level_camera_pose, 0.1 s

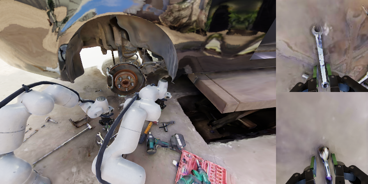R 222 943 938, 0 100 0, 64 0 -77, 38. L -288 995 757, 0 100 -1, 99 0 13, 22. Camera 980, 0 61 79, 100 0 0
R556736485500600500564500423038 L428749439500600499599500513022

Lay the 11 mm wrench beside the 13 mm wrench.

L428750439500600500599500513022
